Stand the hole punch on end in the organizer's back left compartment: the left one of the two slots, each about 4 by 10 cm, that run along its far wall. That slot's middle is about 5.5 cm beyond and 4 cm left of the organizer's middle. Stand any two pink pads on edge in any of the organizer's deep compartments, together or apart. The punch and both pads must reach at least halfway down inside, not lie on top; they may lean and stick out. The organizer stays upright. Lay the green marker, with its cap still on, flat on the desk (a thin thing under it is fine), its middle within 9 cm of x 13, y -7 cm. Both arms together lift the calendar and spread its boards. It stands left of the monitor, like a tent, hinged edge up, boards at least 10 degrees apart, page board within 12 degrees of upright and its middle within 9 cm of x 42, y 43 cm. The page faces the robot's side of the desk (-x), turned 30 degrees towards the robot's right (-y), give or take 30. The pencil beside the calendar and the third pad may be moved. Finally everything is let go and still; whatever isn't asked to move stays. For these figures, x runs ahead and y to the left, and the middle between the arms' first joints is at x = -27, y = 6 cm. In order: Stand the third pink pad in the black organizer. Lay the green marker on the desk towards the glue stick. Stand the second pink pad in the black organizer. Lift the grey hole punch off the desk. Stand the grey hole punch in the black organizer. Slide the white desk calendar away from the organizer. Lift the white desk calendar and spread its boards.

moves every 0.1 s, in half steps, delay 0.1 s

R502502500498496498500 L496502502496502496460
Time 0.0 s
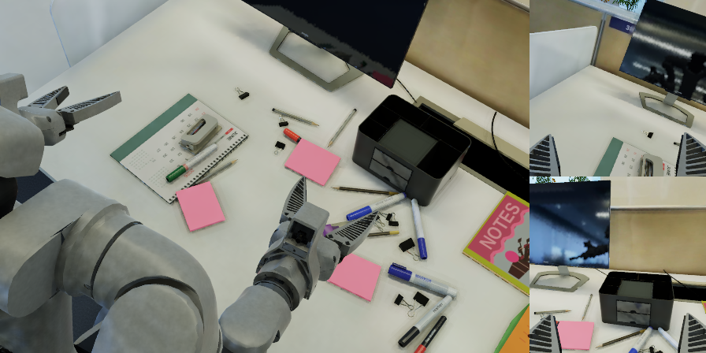C556 R535709384545534583587503451120e438670251 L422714444547537580588470463118e355670296

R504504498494492496500 L492502504494502494460
R506510498488484491500 L486500507487506483460e481526525
R508512500486476489500 L478502509481510477485e472542541
R508512502485470487500 L477504511477512475493
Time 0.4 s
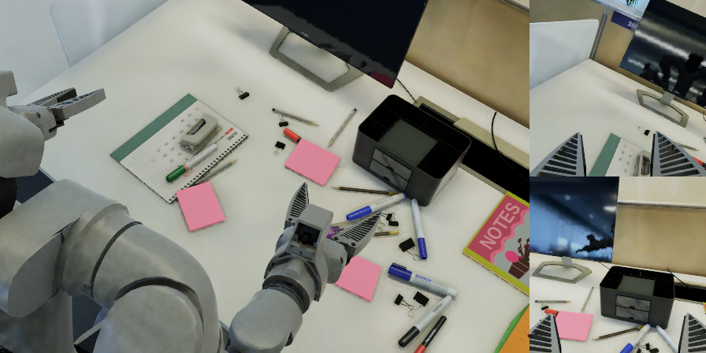C556 R537711383538538584592495461120e445674249 L418716445553540575583458464059e353674300

R510514500483470485500e593540476 L479502513477512473500
R510516500481470485500e601534475 L485504515479512475500e448548576
R508518500481468485500 L489506516481514479500e424524581
R510520500481468487500 L492518510482516493500
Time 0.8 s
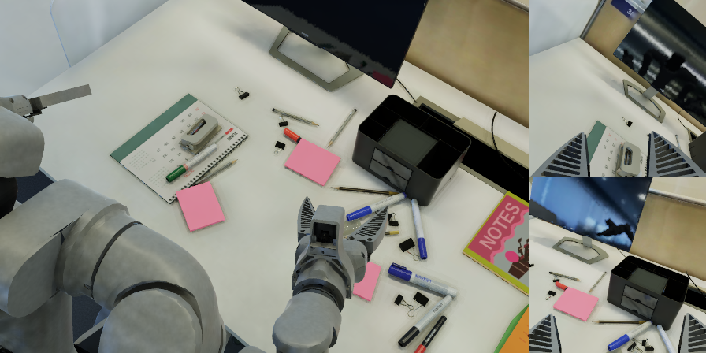C556 R539714382524546585597481483120e462680245 L413717446565540564571438466059e346683312

R514522499480468489500 L502522506484516499500
R516524497482468489500 L516522503486518505500e428490577
R516526495482468491500 L520526501490518510500e420472578
R516528495482468493500 L528534495493520520500
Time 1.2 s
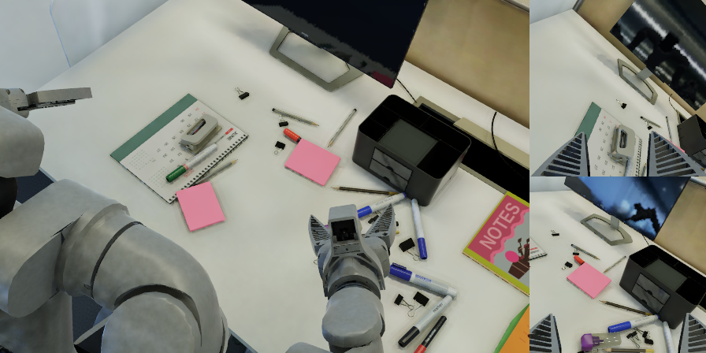C556 R541720381509556582596474507120e482682244 L415721447571548552569436465059e333684328

R518528497484466493500 L538536494495522526500
R520532495484466495500 L550534492497524530500e439466611
R524534493484466497500 L550534494499524532500e434446625
R526536491484466499500 L546538492498524534500
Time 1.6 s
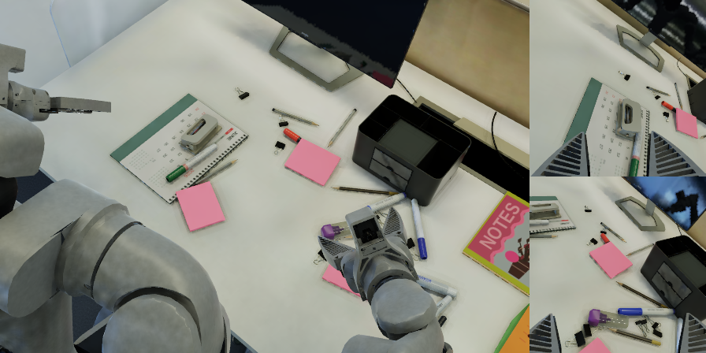C556 R544727379492566575591474533120e501680246 L424729445567563539574448456059e323678348

R526538491484464499500 L546538492498524534500
R526540491484464501500 L548532498500522534500e485434657
R524544491484464503500 L548530502500522534500e500418666
R528544491484466503500e600452551 L546532502500524534500
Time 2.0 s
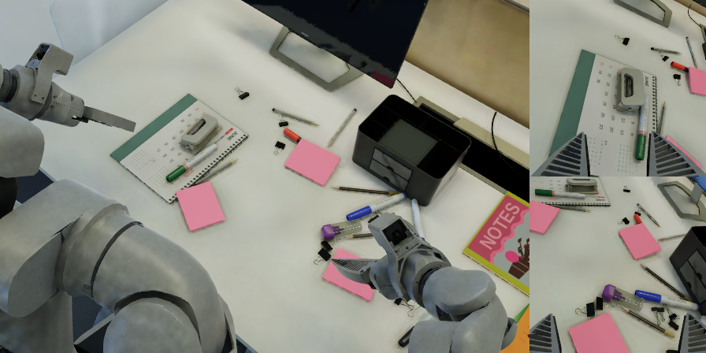C556 R548737376473574562580481557120e520676254 L434738441556578527576464446059e320667377

R530542491484466501500e599440557 L546528510503524532500
R529546487482464501500 L545522516505522532500
R531542487484464503500 L545516526507522532500e591458646
R540534494486464501500 L550508538509522532500e610492635
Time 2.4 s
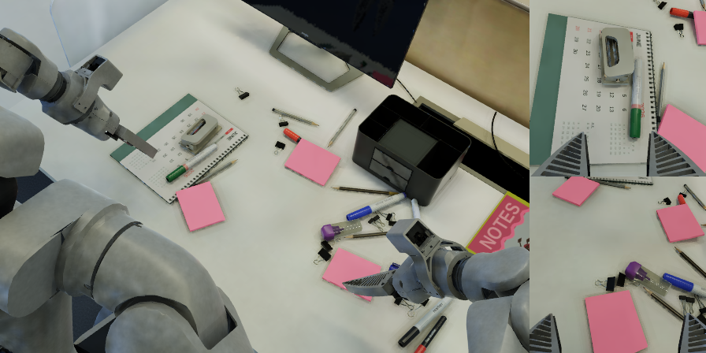C556 R550749371456579544564493576120e536668266 L442749436541590515573478435059e330655405

R548522502488468497500 L562504535509524530500e624464642
R549498514494478494500 L559494533509520522500e609444621
R545484526500486494500e517526557 L552490538509518522500e613418617
R531488525504490496500 L546488542509516522500e615410605
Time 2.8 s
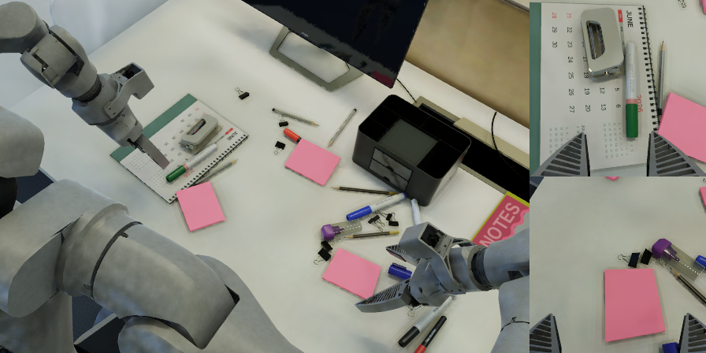C556 R556754369450582529551500586120e545666279 L448754434530595510568486428059e345651423

R513498513502492500500 L544486546509514518500e610414589
R512500507500494500500 L540482544511512517500e599424569
R514492511500496500500 L540478542510508510500e578440548
R512492511 L534472534508504500500
